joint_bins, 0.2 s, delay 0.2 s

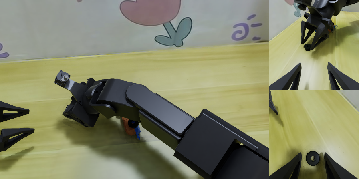R joints -46 -9 50 -43 -26 22 36, 544 172 22, 35 63 -69, 87 -49 0, 44. L joints 51 -42 -64 42 10 -66 44, 498 271 61, 21 -91 -35, -97 -23 0, 51. Camera 109 78 755, 53 -8 -84, -15 -99 0

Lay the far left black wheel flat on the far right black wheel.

130 137 130 104 117 121 143 117 128 128 128 128 128 128 128 131
